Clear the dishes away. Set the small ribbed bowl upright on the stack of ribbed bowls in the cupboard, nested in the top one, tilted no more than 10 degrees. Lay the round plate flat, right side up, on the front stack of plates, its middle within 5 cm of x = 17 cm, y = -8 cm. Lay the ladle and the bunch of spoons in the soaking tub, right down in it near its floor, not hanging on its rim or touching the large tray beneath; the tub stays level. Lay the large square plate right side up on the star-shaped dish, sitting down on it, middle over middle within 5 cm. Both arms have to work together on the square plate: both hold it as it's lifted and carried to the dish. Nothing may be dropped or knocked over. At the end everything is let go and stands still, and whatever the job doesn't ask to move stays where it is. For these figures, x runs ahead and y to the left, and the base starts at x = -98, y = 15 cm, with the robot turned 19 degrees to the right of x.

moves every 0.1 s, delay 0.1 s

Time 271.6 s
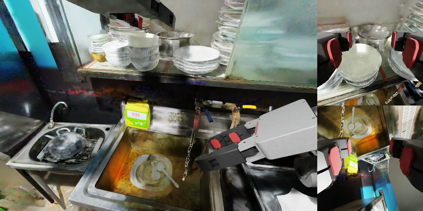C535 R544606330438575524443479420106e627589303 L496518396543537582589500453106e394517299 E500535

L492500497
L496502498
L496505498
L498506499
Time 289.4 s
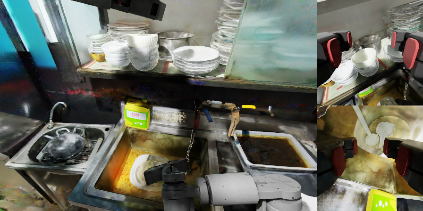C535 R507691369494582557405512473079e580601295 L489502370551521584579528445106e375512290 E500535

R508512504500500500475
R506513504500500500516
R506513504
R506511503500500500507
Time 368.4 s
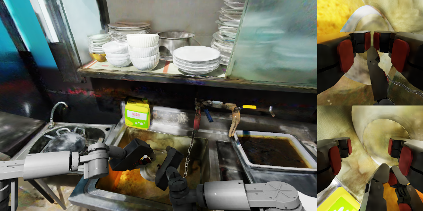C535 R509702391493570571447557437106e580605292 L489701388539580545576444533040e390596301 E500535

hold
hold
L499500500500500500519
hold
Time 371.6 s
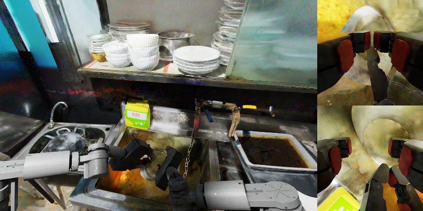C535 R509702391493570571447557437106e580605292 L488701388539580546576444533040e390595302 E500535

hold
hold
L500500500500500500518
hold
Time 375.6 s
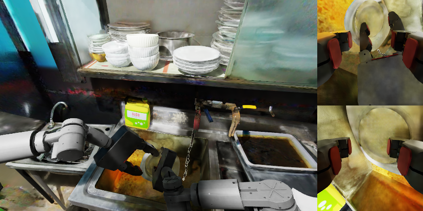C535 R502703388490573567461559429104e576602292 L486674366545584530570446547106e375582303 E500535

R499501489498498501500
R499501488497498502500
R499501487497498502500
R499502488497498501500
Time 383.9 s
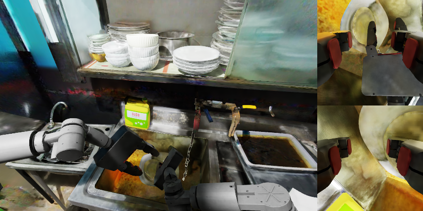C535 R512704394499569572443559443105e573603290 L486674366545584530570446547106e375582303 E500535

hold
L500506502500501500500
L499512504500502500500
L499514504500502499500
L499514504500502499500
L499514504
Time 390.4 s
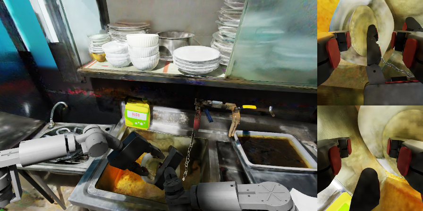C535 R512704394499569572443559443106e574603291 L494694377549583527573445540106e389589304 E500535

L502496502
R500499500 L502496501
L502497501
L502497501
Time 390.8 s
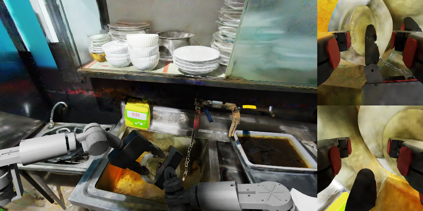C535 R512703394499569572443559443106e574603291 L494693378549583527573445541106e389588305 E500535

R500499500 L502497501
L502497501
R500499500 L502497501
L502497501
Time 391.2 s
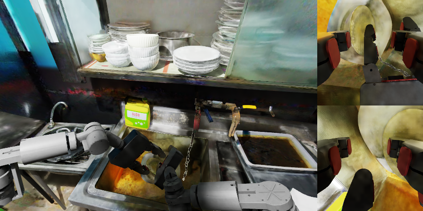C535 R513703394499569572443559443106e574603291 L495692378549583527573445541106e390588305 E500535

R500499500 L502497502
R500499500 L502497502
L502497501
R500499500 L502497501
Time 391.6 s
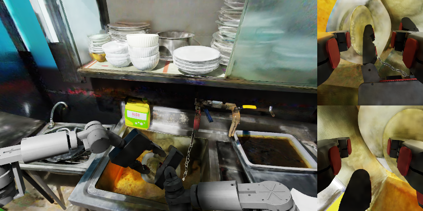C535 R513703394499569572443559443106e574603291 L496691379549583527573445541106e391588305 E500535

L502498501
hold
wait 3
R500495498
R500490496
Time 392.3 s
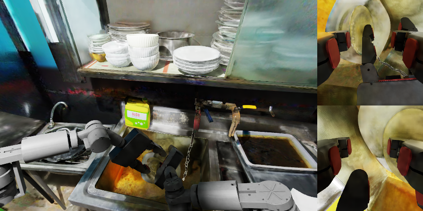C535 R513703394499569572443559443106e575603292 L496691379549583527572445541106e391587306 E500535

R501488494
R501489492
R502489492
R503488492
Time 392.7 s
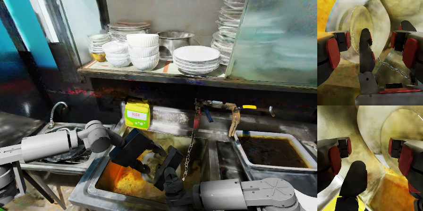C535 R512698389498570572443558442106e578602293 L496691379549583527572445541106e391587306 E500535

R503488492
R502490493e506505499
R502490493e505506498 L501499501
R502490491 L501498501
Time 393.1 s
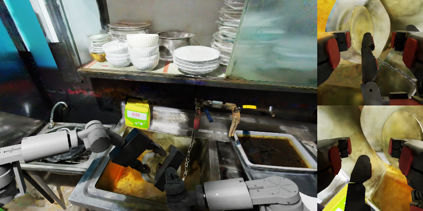C535 R512693386498569572443558442106e580602294 L496691379549583527572444541106e391587306 E500535

R502489491 L501497501500499501500
R502489491 L501497501
R502489491 L501497501
R501489491 L501498501500499500500
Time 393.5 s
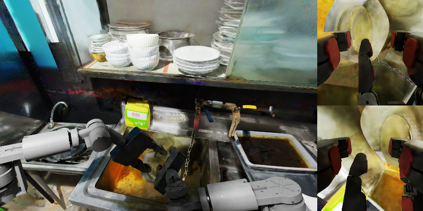C535 R513690382498570572443558442106e582603294 L497689379548583527572445542106e392586306 E500535

R501493495
R501493494e501505496 L501499501
R501490492e502506496 L501498501
R501489491 L501497501500499500500
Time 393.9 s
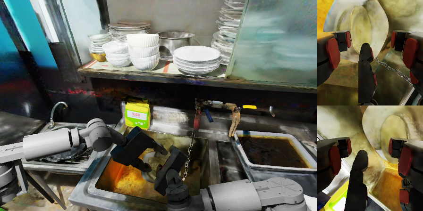C535 R513685379498569572443558442106e583603294 L498688380548583527572445542106e392586306 E500535

R501489491 L501497502
R500489491 L501498502
R501489491 L501498501500499500500
R501493494
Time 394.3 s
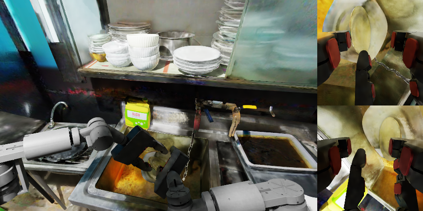C535 R513682374498570572443558442106e583604294 L498687380548583528571445543106e393585307 E500535

R501487489 L506492505501497501500
R501479482 L512485509503496502500
R501479483 L517483512504496503500
R501483487 L518484514503495504500
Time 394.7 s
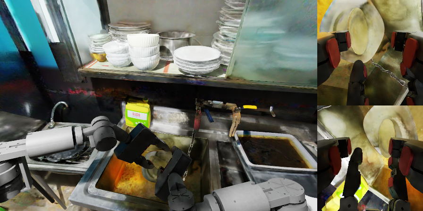C536 R511676370499570572443558442106e581605295 L500684385544583533571445545106e395584310 E500535

R501490493e498504496 L513490509502497503500
R500496497e499505495 L507495504
L502498502501499501500
R500499499 L502498502
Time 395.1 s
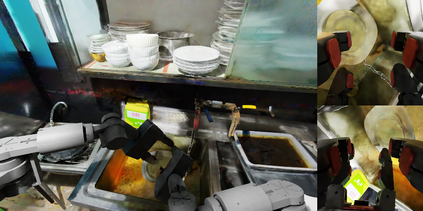C535 R514672367498569572443558442106e583604294 L507679386541584536571446546106e404580309 E500535

L502499502
R501499500 L502499501501500501500
R501499500 L502499501
R501499500 L502499501
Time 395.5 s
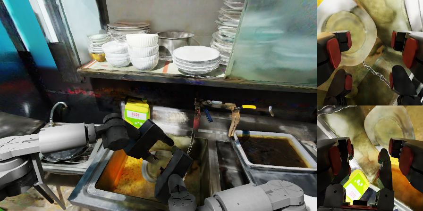C535 R514672367499569572443558442106e583604294 L508679387540584537571446545106e406579309 E500535

R500498499 L502499501500499501500
L501499502
L502499501
hold
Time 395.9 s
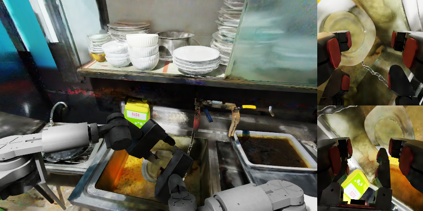C535 R514672367499569572443559443106e583604294 L508678388539584538571446545106e408579309 E500535

L501500501
L501499501
L502499501
L502499502
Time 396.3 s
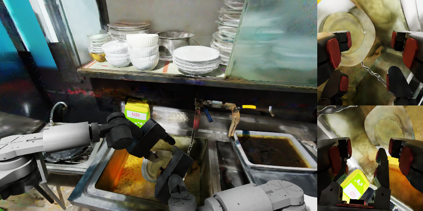C535 R514672367499569572443559442106e583604294 L509678388539584538571446546106e409579309 E500535

hold
hold
hold
hold
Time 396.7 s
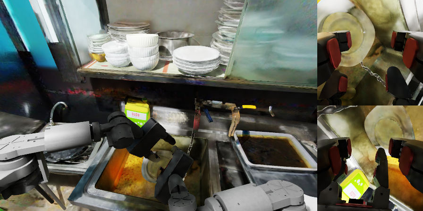C535 R514672367499569572443559442106e583604293 L509678389539584538571447546106e409579309 E500535

hold
R500504504 L495502498501500500500
R500508508500501500500 L490503495501501500500
R499509510500501501500 L487504494
R499509510501501501500 L487504494500501500500
R499510510 L487505494500502500500
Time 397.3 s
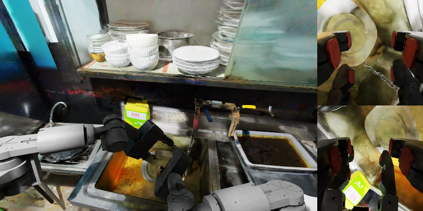C535 R514674370499569572442558443106e583604293 L506679386539584538572446544106e404580309 E500535

R500508508500501501500 L490504496
R499507508 L490503495
R499509509500502501500 L489503494500501500500
R499510510 L488505494
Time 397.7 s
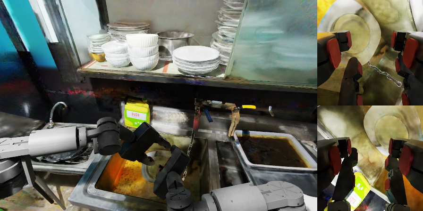C535 R514678373499569572441558444106e583605293 L501680384540584537573446543106e398581309 E500535

R499509510 L487505494500502501500
R498509510501501501500 L488504493
R499507508 L491503495
R499508507 L490503495500501500500
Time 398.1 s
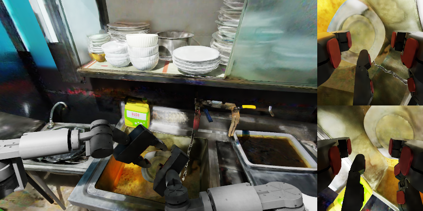C535 R514682378500568573439558446106e582605292 L496682381540584536574447541106e392582308 E500535

R499509509500501501500 L488504494
R499509510 L487505494500501500500
R499509510500501501500 L488504494
R499510510 L488504494500502500500
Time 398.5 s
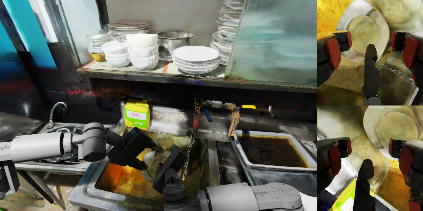C535 R514685382500568573438558447106e581605292 L492684379540584536574447541106e387583306 E500535

R499508507500501500500 L491503495
R498507507500502501500 L490504495
R498508509 L489504494500501500500
R499510510 L488504493
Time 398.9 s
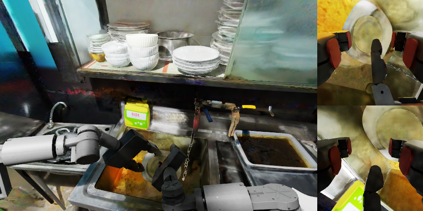C535 R513689386501568573436557448106e578605291 L487686376541584535575447539106e381585304 E500535

R499510510501501501500 L487504494500502500500
R499510510 L487505494
R498508507 L490503496
R499507507500501500500 L496503497
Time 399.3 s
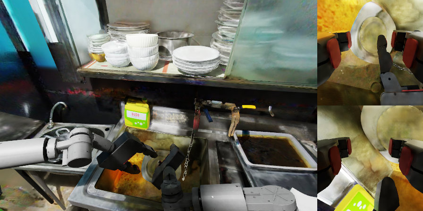C535 R513693389502567574435557449106e576605290 L482687374542584534576447537106e377586303 E500535

R499509509 L499504499
R498510510500501501500 L500505500
R498510510500502502500e490495499 L500505500
R498510509e489494498 L500505500
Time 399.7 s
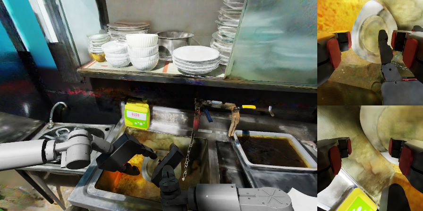C535 R513697393502567574434556451106e573605289 L482688374542584534576447537106e376586302 E500535

R498507506 L500503500
R498508503 L500507501
R499512500 L500512500
R500510499 L500511499
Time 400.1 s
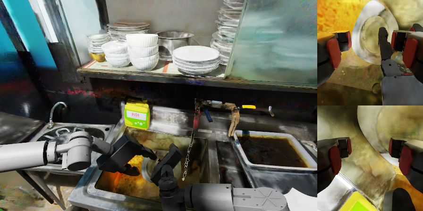C535 R513700396503567574433556451106e569604287 L482691374542584534576447538106e376588302 E500535

R499507499 L502510500
R498507499 L502512501
R498505499 L501509501
R493501498500497499500 L501505501
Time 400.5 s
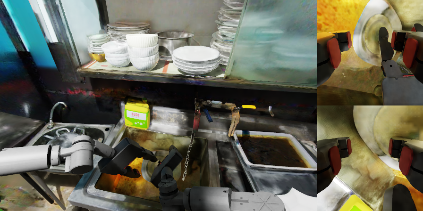C535 R512703395503567574433556451106e568604286 L482696374542584534576447538106e378590301 E500535

R490499497499495498500e502493508 L502504500
R489499497499494498500e503492509 L502504501
R491500498499495498500 L502505501
R494500499499497499500 L501503500
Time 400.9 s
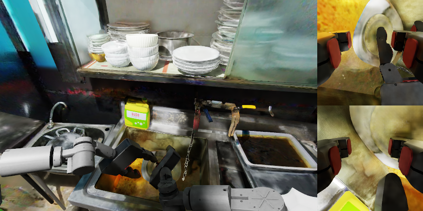C535 R507703394499568573439557446106e568603288 L483698374542584534576447538106e379591301 E500535

R494499498499497499500 L501501500
R493499498499496499500 L501501501
R493499498498496499500
R494500499498496500500 L501501501
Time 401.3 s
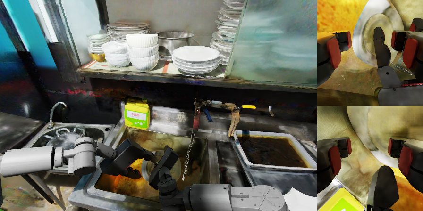C535 R505703393496570572443557441106e569602289 L483698375542584534576447538106e379591301 E500535

R494500499499497500500 L502501501
R496499499499497499500
R495499498499497499500
R496500499
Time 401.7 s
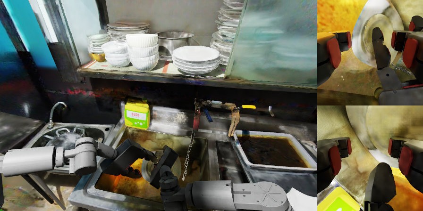C535 R504703393494571570446557438106e570601290 L484698375542584534576447537106e380591301 E500535

R496500499499499500500
R496500499
R496500499499498500500 L501500500
R497500499
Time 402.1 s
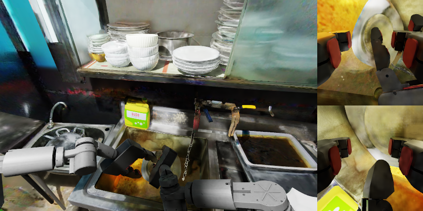C535 R502703393493572570447556437106e570601290 L484698375542584534576447537106e380591301 E500535

R497500499
R497500499499499500500
R497500499
R498500499
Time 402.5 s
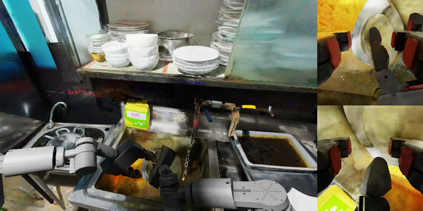C535 R501703392492572569448556435106e570600291 L484698375542584534576447537106e380591301 E500535

R497499499499499500500
R497499499
R497500499499499500500 L500500501
R497500499
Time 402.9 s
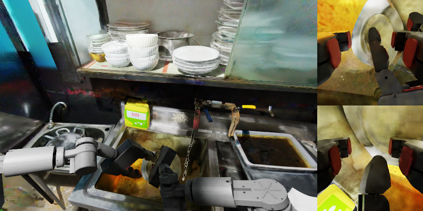C535 R500703392491573567449555434106e570600291 L484698375542584535576447537106e380591301 E500535

R497500499499499500500
R498500499
hold
hold
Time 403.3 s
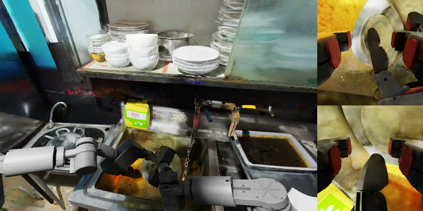C535 R499703392491574567450555433106e570599291 L484698375542584535576447537106e380591301 E500535

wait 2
R499501500500499500500 L499494501
R498502499 L497488501
R497502499500498500500 L497486502499500500500
R497502499 L495486503
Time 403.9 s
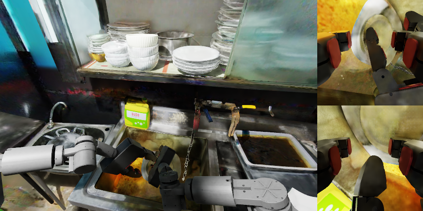C535 R499703392490574567451555432106e570599291 L483696375542584534576447537106e379590302 E500535

R498503499499498500500 L496486502499500499500
R498503498 L495488502
R497502497500498500500 L496488502499499499500
R496501496500497500500 L496487502
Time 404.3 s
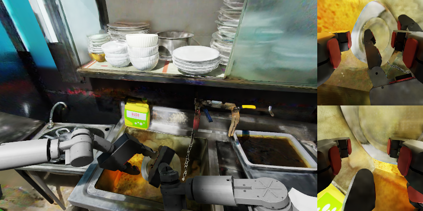C535 R498704391488574566453555431105e571599292 L481690376543584533575447538106e377586303 E500535

R496500495499497500500 L496486502
R496500495499497499500 L496486502499500500500
R497501495 L495486502
R496501495499498500500 L496487502499499499500
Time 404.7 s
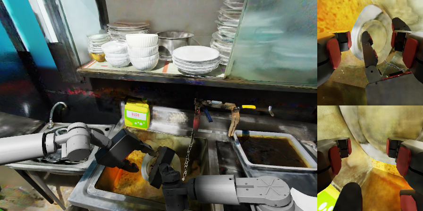C535 R497704390487575565456555429104e573600293 L480684377543584532575447539106e376583303 E500535

R495501495499497500500 L495488502
R495501494499497500500e505505499 L496487501
R495501494499497500500e504505498 L496486502499500499500
R495501493499497500500 L496486502
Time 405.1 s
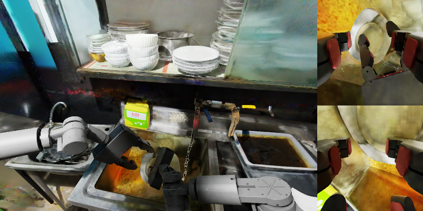C535 R495704388484575564459554426103e574600293 L478679377544584532574446540106e374580303 E500535

R495500494499497500500 L496486502
R495501495500497499500 L496487502499499500500
R493501492499496499500 L497493501
R491501489499495500500 L499498500
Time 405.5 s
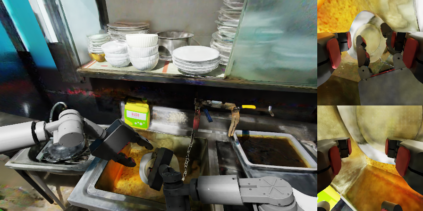C535 R493704386482576563463554424102e575600293 L477674379544584531574446541106e373578304 E500535

R491501489499495500500
R494501493499497500500
R495501493499497499500
R493501491499496499500
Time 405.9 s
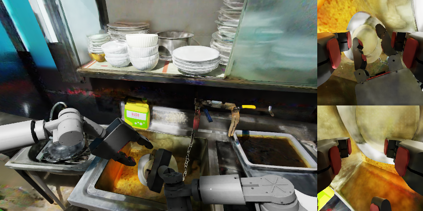C535 R490704382479577561468553422099e576600294 L477674379544584531574446541106e373577304 E500535

R498498498
R504494506499499500505e506502501
R505494507e506503500
R507495505500502500500
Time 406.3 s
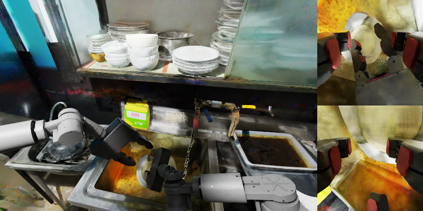C535 R489702382477578559470552420106e577600295 L477674379544584531574446541106e373577304 E500535

R510494506501504500500
R512494506501504500500
R512494506501503500500
R511495505501503499500
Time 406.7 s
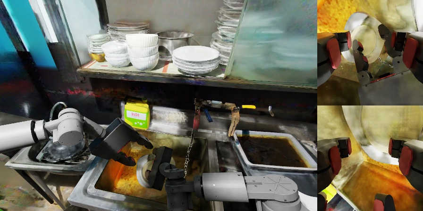C535 R492700383479577560466552421106e579600295 L477674379544584531574446541106e373577304 E500535

R511494506502503499500
R511494506502504500500
R511493506501504500500
R512493506501504499500
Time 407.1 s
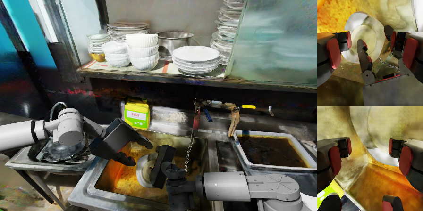C535 R497698386483576563462554425106e580601295 L477674379544584531574446541106e373577304 E500535

R510495505501503499500e502505497
R510496504501504500500e502507496
R512497504501505500500
R511498504501505500500
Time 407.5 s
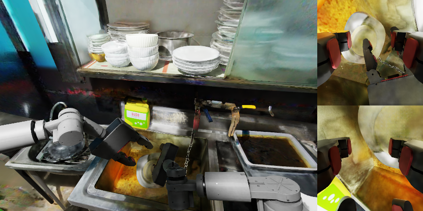C535 R502696388488575565457555428106e580602295 L477674379544584531574446541106e373577304 E500535

R509498504502504500500
R509498503501504500500
R508498503501504500500
R506498503501503501500
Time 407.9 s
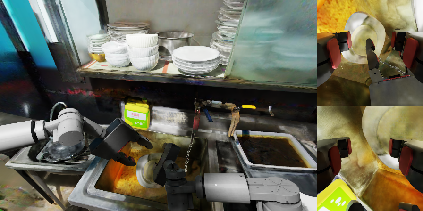C535 R506695390492574567453556432106e579602294 L477674379544584531574446541106e373577304 E500535

R505498502501502500500
R506499502501502500500
R506499502501503500500
R506499503
